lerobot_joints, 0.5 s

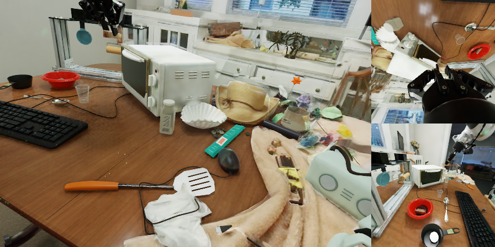R joints -72 -13 61 -137 47 151 -59, 569 -93 273, 45 9 -89, -20 98 -1, 26. Camera 21 -638 352, 81 37 -45, 47 -88 11
{"j1.pos": -72.1, "j2.pos": -12.9, "j3.pos": 61.1, "j4.pos": -137.1, "j5.pos": 46.6, "j6.pos": 150.6, "j7.pos": -58.8, "grip.pos": 30}

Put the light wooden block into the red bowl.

{"j1.pos": -72.0, "j2.pos": -18.9, "j3.pos": 78.9, "j4.pos": -133.8, "j5.pos": 41.3, "j6.pos": 149.7, "j7.pos": -35.4, "grip.pos": 1}
